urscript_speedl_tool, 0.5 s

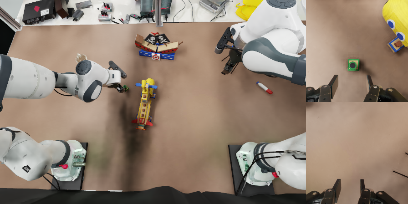R 332 656 383, 0 100 0, 56 0 83, 38. L -243 858 391, 18 97 18, 70 0 -71, 56. Camera 946, -4 95 32, 100 4 0

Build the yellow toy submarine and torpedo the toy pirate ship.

speedl(in_tool([0.000, 0.000, 0.000, 0.00, 0.00, 0.00]), a=5) # right
rq_move(144) # right
speedl(in_tool([0.002, -0.002, 0.061, 0.00, 0.00, 0.00]), a=5) # left
rq_move(92) # left
